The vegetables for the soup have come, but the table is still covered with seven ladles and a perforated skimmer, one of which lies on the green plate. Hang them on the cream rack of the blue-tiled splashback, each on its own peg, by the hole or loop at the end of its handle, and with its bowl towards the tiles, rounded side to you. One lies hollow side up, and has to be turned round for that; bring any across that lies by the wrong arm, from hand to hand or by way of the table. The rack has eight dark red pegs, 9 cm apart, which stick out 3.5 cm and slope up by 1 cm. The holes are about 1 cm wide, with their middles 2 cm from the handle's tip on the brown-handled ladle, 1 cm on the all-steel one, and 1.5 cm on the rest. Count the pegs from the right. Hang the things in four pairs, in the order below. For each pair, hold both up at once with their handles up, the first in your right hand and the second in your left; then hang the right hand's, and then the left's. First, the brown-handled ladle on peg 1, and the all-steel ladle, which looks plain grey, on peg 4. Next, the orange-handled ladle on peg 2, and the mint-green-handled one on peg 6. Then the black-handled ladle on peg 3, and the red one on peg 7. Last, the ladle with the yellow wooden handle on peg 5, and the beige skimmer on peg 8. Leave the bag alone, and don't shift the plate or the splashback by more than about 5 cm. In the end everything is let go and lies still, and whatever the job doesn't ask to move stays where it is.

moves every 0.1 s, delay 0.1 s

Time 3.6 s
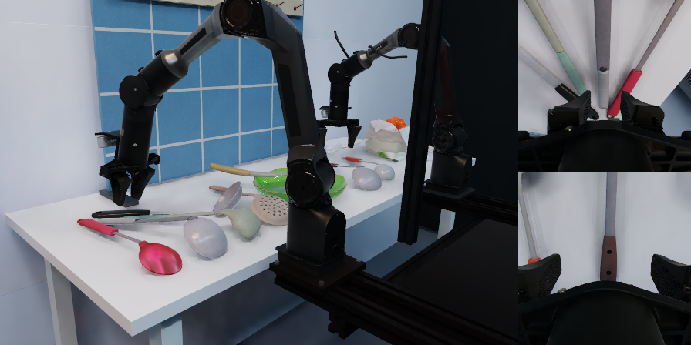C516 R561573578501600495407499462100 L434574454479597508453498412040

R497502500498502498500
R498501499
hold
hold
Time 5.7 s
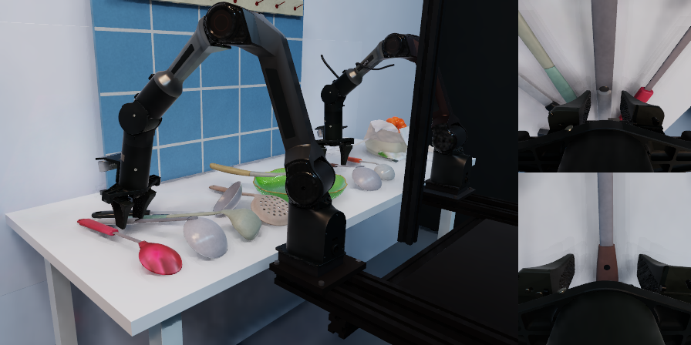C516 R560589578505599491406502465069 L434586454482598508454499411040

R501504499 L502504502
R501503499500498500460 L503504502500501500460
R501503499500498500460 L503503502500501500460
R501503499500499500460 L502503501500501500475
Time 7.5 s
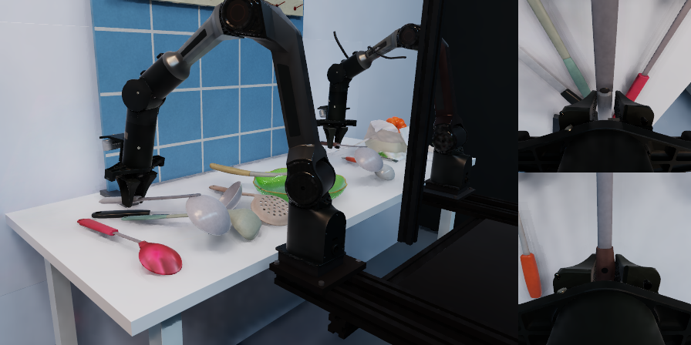C516 R559571579496600497408495462018 L436574456481598510450499413024

R496445522514497519490 L513455528511509513490
R495445524516496519490 L516459530512510514490
R495445524517496519490 L515459532513510515490
R496445524519496518490 L514458533514510516490
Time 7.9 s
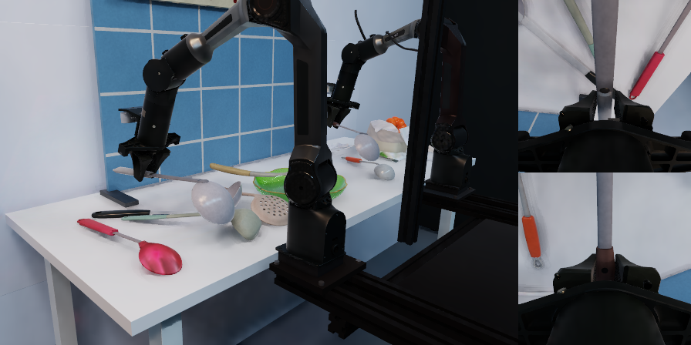C516 R558555586476597510411483457018 L441563464471593522441501419024

R496443525520496518490 L514457533514509517490
R496442525521496517490 L514456533514509517490
R496441526521496516490 L514455534515509517490
R496438526523496515490 L514454534515510517490
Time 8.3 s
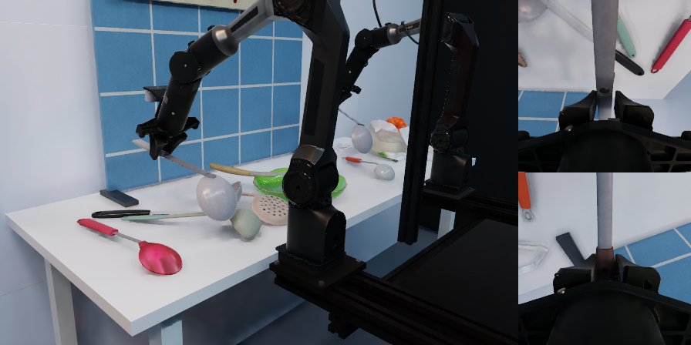C516 R557540593459587526418476448018 L447553475461584538432501427024

R496434527524496515490 L515454534515510517490
R496431528525496514490 L516452535515510517490
R496429528526497514490 L516451535515509517490
R497428527527498513490 L517449536516509517490
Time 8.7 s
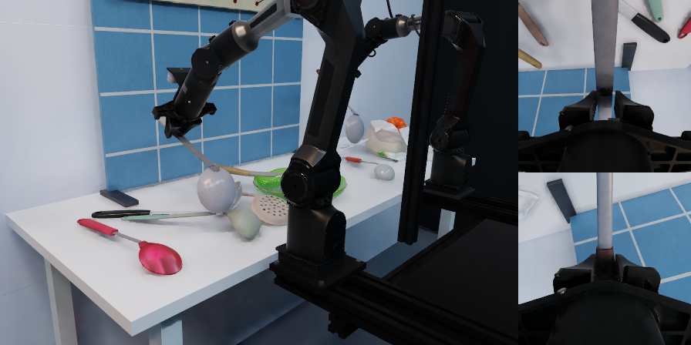C516 R555525601446573541424478439018 L454543486455571554423499437024

R498427527527498512490 L518448536516508517490
R498426527528498511490 L519446538517508517490
R499425527528499510490 L520443538517508517490
R500429525526500509490 L522441540518508516490
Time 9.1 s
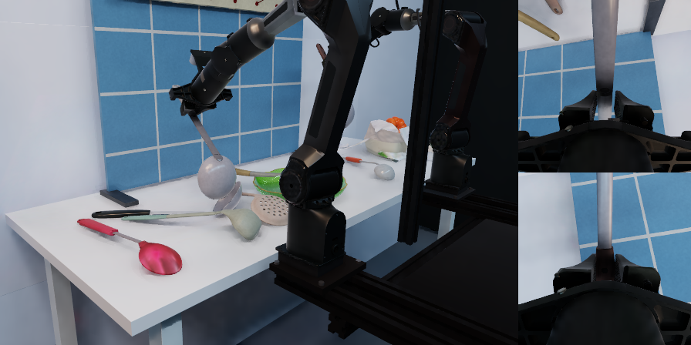C516 R553507609437555555428487431018 L461533498451555568417494445024

R501433523524501508490 L522438541519507516490
R501450517518501506490 L519437539519505514490
R502464512513501505490 L516440535518503513490
R503472508509501504490 L514445531516502511490
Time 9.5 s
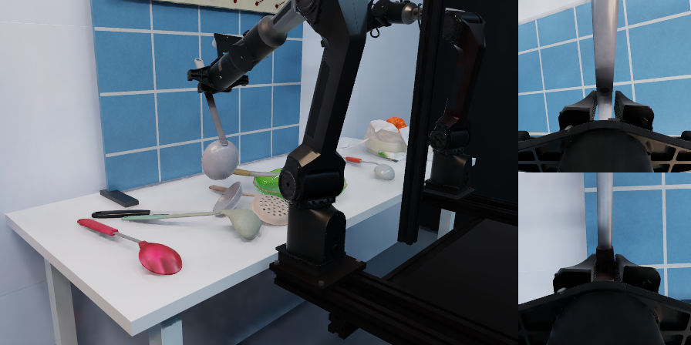C516 R552492615433538564430497429018 L469520511452537580413489452024

R503477506507501503490 L508458521511501508490
R503479504506502503490 L508459521511500507490
R503482503505502503490 L510457524512500506490
R503483503504502503490 L513452528514500507490
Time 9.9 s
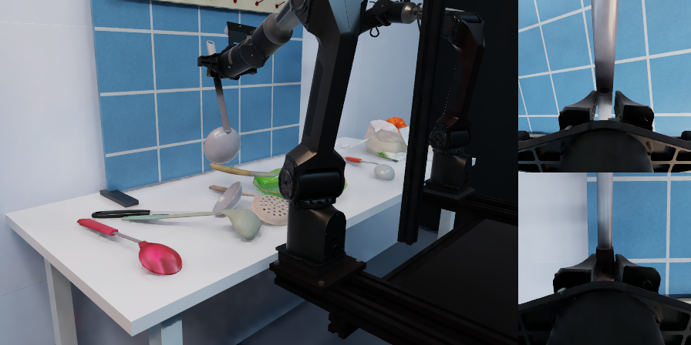C516 R552490617433535565430499429018 L474512520452526584412486454024

R503484502504501503490 L509458520512500506490
R503484502503501502490 L510458520512499506490
R503486502503501502490 L512456523512499505490
R503489501 L515452527513498506490
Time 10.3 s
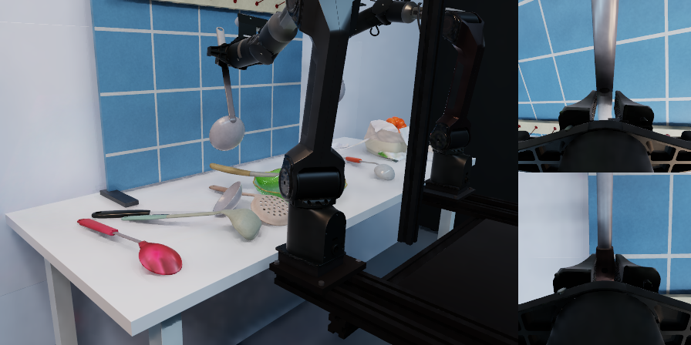C516 R552488617433533566430500429018 L478504528452516586413485454024

R502496500 L510459519511498504490
R502498500 L510460520511497504490
R501498500 L512460524512497503490
L515457528513496504490
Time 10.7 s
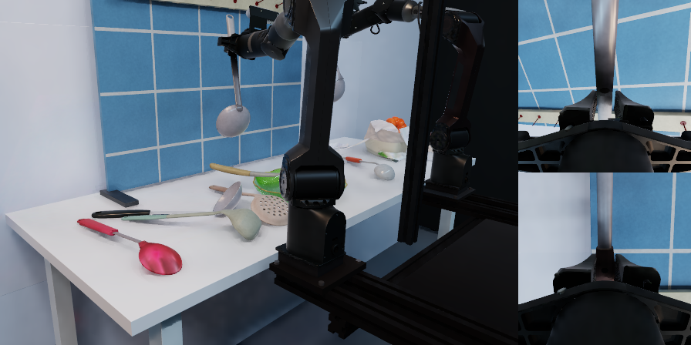C516 R553486618433532567429500429018 L483497537450507586414485451024

R500498499 L511463520511497503490
L512465520511496502490
L514465524511495501490
L516464527512494501490
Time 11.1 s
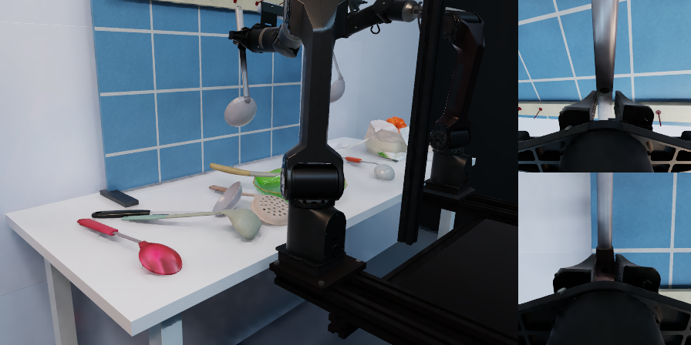C516 R553486618433532567429500430018 L488492546447499585416486447024

L519465528512494500490
L518466527513493499490
L513468521512494499490
L509471518511494498490
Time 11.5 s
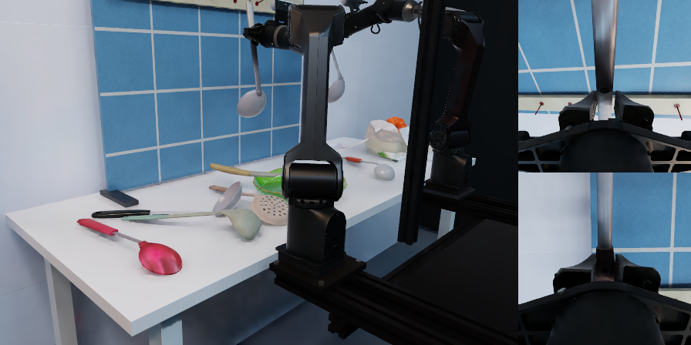C516 R553486618433531567429499430018 L495487558442491581420490441024

L506473515510495498490
L503474510509496498490
L498477508508497499490
L494478506507498499490
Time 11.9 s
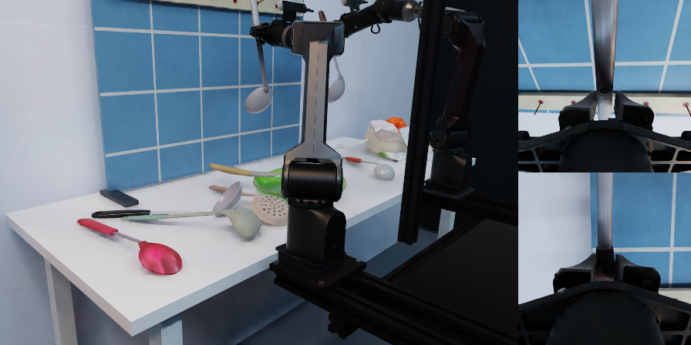C516 R553486617433531567429499430018 L498486564437488577423495436024

L492479505507499499490
L493479501506499499490
L492479500506500500490
L490479500506500500490
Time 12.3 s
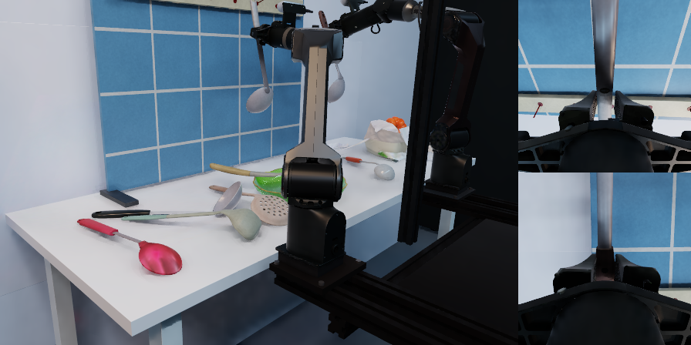C516 R553486617433531567429499430018 L498486568436487576424497435024

L489479500506500500490
L490479500505500500490
L492479500505501501490
L494479500505502501490
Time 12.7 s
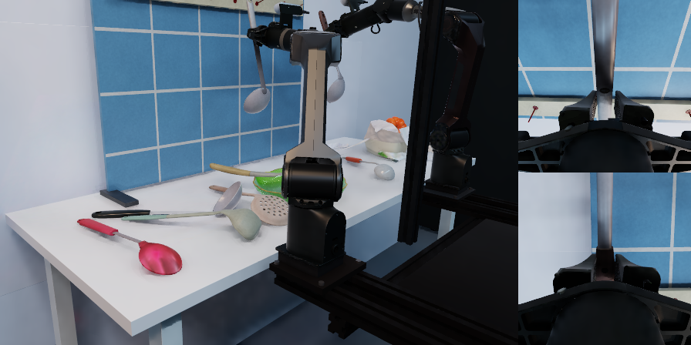C516 R553486617433531567429499430018 L496487569435487574425498434024

L495478498505502501490
L496477497505502501490
L498476497505502501490
L499476497505502501490
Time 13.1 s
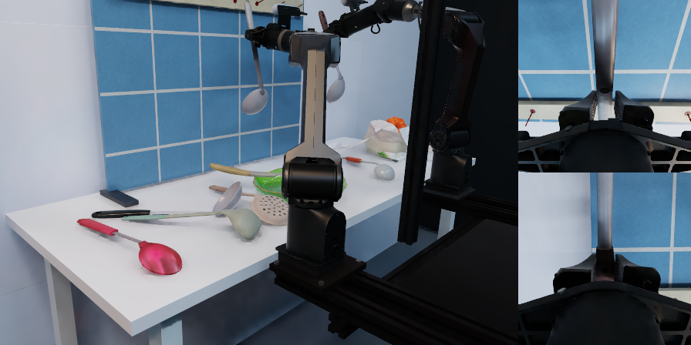C516 R553486617433531567429499430018 L494488569434487574426497433024

L499476497505502501490
L499481497504502501490
L499486497503501501490
L499489497
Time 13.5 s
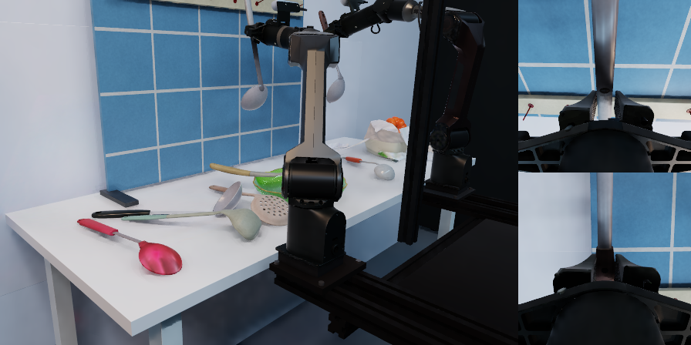C516 R553486617433531567429499430018 L494484569435485575425498434024

L500491497
L500494497
L500497498
hold
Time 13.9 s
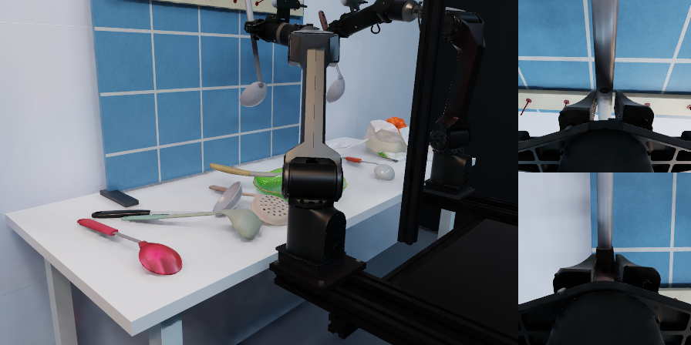C516 R553486617433531567429499430018 L494482569435483574425499434024

hold
L500503501
L500502501
L500502501
L500502501
L500502501
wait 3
R496495497502500501490
R491489495503500502490
R483479491506500505490
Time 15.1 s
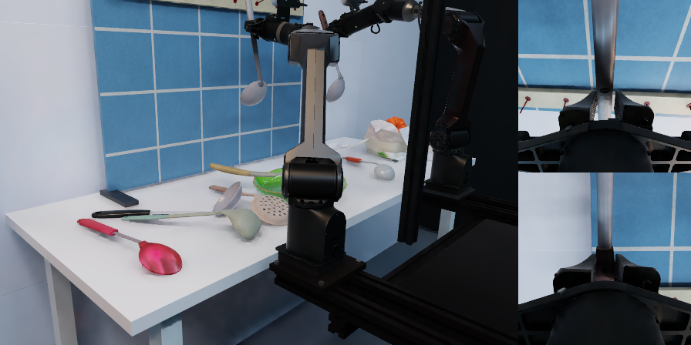C516 R552485617433530568429500430018 L494481568435483574425500434024

R476471489507501507490
R474471491508500507490
R474474495507500507490
R480488503504500504490
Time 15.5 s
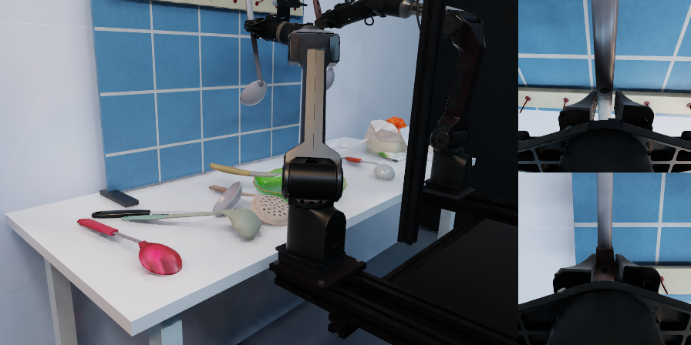C516 R545476613431520570429500430018 L494481568435483574425499434024

R485500508
R489507510
R490508509
R492507508
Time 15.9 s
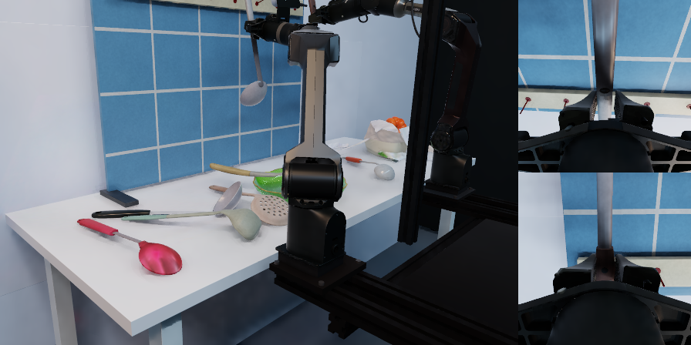C516 R541474615431516570429499430018 L494481569435483574425499434024

R492506507
R494505506
R496504504
R497504503
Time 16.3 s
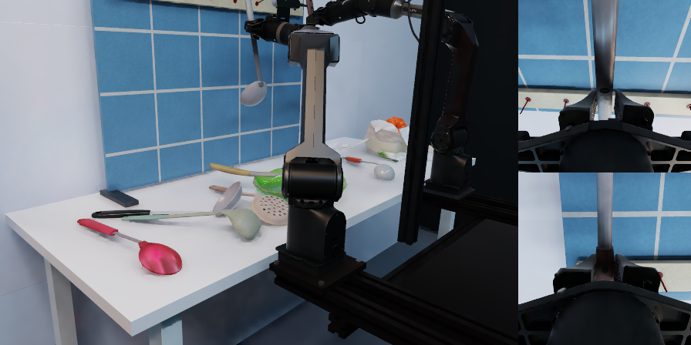C516 R539474616431517570429499430018 L494482569435483574425499434024

R497503503
R497504503
R497504503
R498504502
R498503501
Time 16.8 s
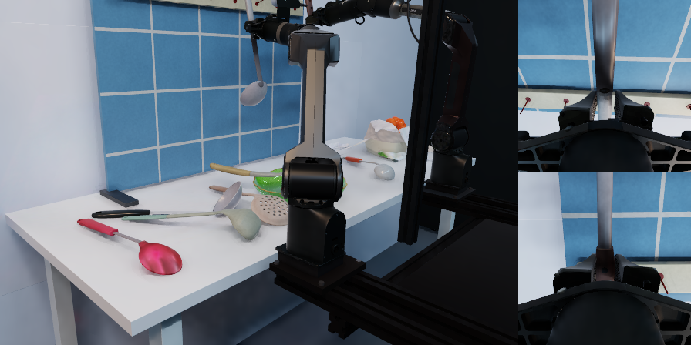C516 R539475617431517570429499430018 L494482569435483574425499434024

hold
hold
hold
hold
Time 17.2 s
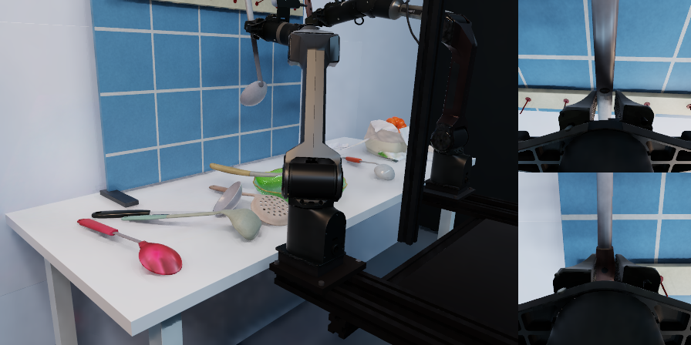C516 R538475617431517570429500430018 L494482569435483574425499434024

R500501501
R499501503
R497502505
R496502506
R495501506
R494501506
R494500505
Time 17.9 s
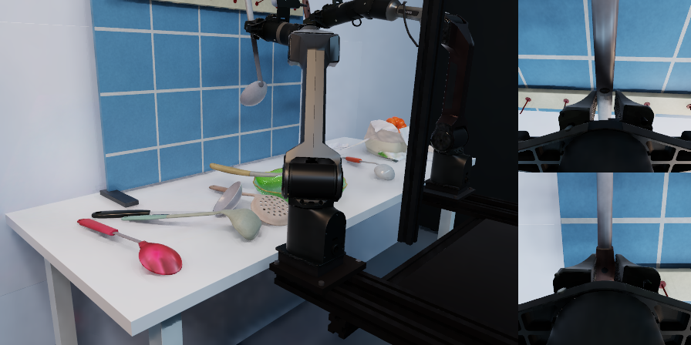C516 R537477619431518570429500430018 L494482569435483574425499434024

R495500506
R494501506
R493502507
R492503508
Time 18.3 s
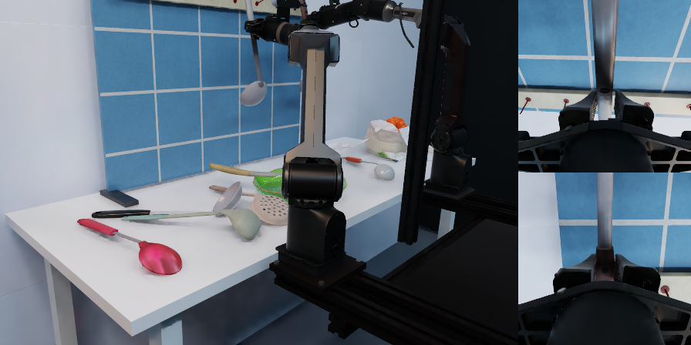C516 R535477621431517570429500430018 L494482569435483574425499434024

R491504508
R494506506
R496507503500500499490
R498508502499500499490
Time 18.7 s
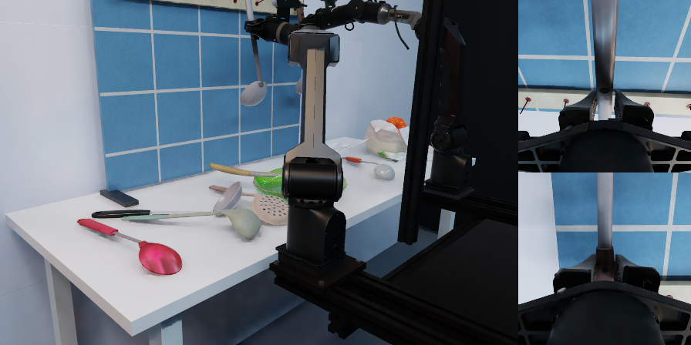C516 R532479623431517570429500430018 L494482569435483574425499434024

R498510501
R499511501498500498490
R499513501497500498490
R499516500496500497490
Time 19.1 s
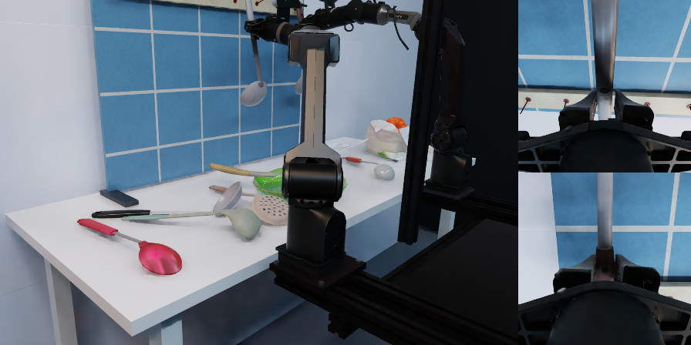C516 R532479624431517571428500430018 L494482569435483574425499434024

R499516500496500497490
R499516500497500497490
R499515500497499497490
R500516500496499497490
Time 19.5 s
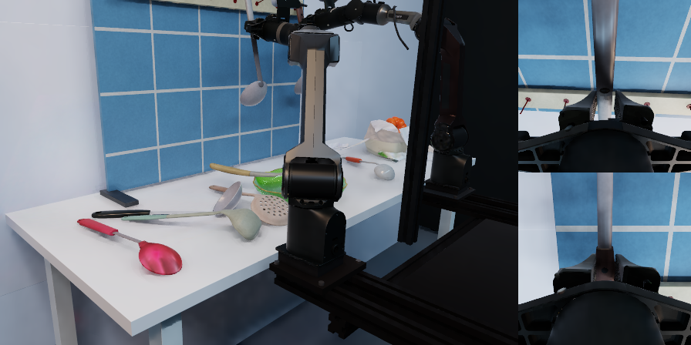C516 R532479624431516571428500430018 L494482569435483574425499434024

R500516500496499497490
R499516499496499497490
R499515499496499496490
R500514499496500496490
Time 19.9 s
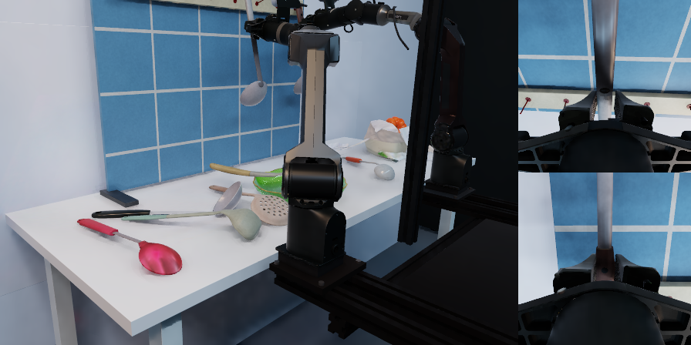C516 R532479624431516571429500430018 L494482569435483574425499434024

R500514499497500496490
R500513500497500497490
R499512500497500497490
R499512501497500498490
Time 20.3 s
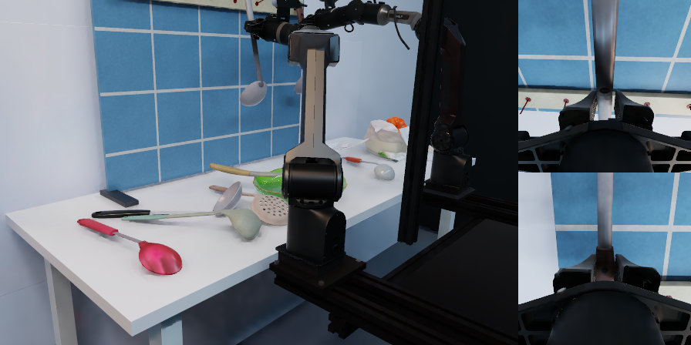C516 R532479623431516571428501430018 L494482569435483574425499434024

R499512501497500498490
R499512501497500498490
R498512501497500498490
R498512501496500498490
R498512501497500498490
R499512501497500498490
R499512501497500498490
R499503501499500499490
R499494501500499500490
R499495501500499500529
R498495501500500500529
R498495502501500501523
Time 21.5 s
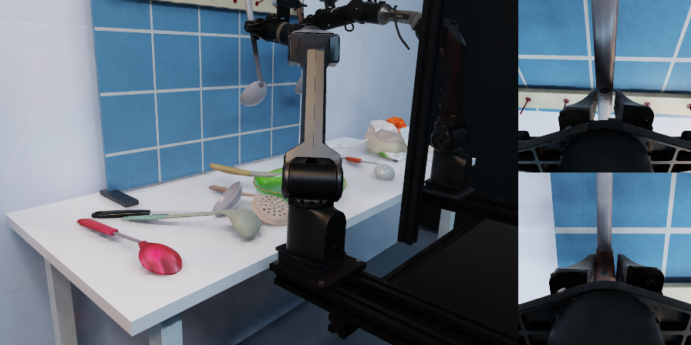C516 R532481623431520569429500429032 L494482569435483574425499434024

R500484502504501504505
R501477501506501506500
R501476500506501506500
R501477501506501505500
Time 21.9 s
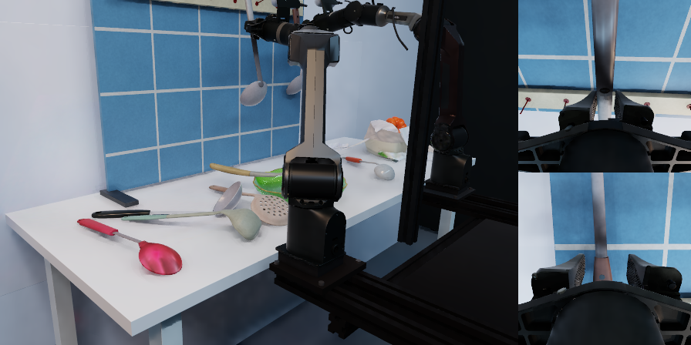C516 R532484623431523569429500429046 L494482569435483574425499434024

R505479497504501504500 L499500501
R510483494503501503500 L498501502
R516487487 L496501503
R520489481 L495503505
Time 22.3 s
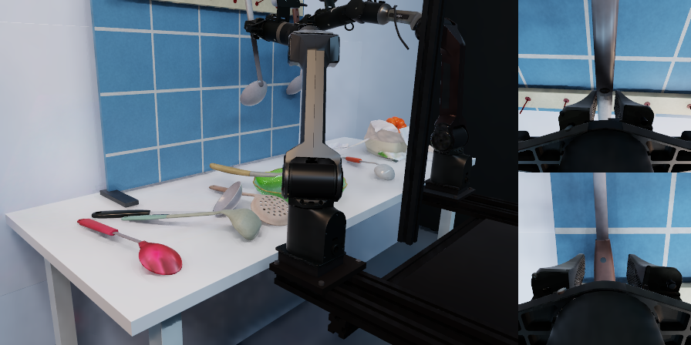C516 R533479622431518570429500430046 L494481569435483574425500434024

R519493483 L493503506
R516495488 L493503507
R510499494 L493503507
R505501498 L493503506
